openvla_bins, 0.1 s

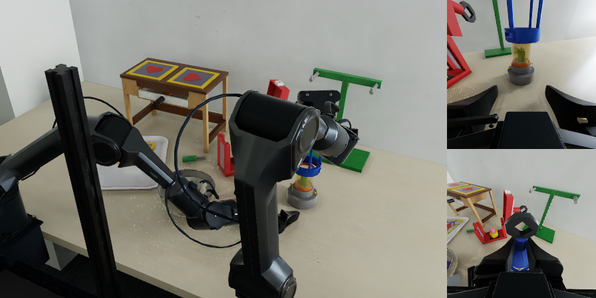R 198 -44 976, 1 -15 99, 100 -1 -1, 22. L 136 133 1046, 78 -3 63, 57 46 -68, 95. Camera 706, 0 -84 -54

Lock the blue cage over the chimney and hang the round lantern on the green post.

128 133 132 128 124 126 0 128 128 128 128 128 128 246
